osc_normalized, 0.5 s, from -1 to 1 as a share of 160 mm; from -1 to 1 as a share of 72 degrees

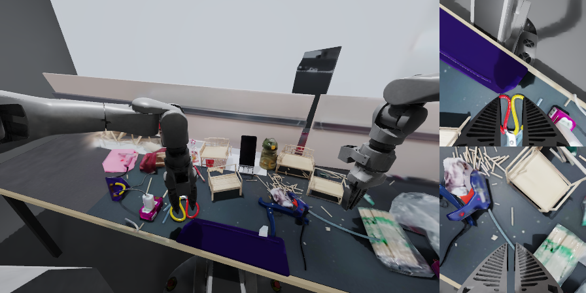R 202 -431 103, 0 0 -100, 29 -96 0, 13. L 201 149 84, 0 0 -100, -31 95 0, 44. Base. Camera -239 26 594, 87 0 -50, 1 -100 1

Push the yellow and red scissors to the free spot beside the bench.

[0.000, 0.000, 0.000, 0.000, 0.000, 0.000, 0.78, 0.000, 0.000, 0.000, 0.000, 0.000, 0.000, 0.26, 0.152, 0.023, 0.010]
